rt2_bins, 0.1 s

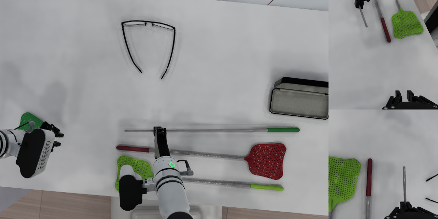R 355 32 61, 45 17 -88, 89 -7 45, 4. L 332 299 66, -11 -23 -97, -94 33 2, 19. Camera 454 -5 860, -5 2 -100, 1 -100 -2

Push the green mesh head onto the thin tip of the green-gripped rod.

0 128 128 128 128 128 128 255 126 139 125 128 127 124 174
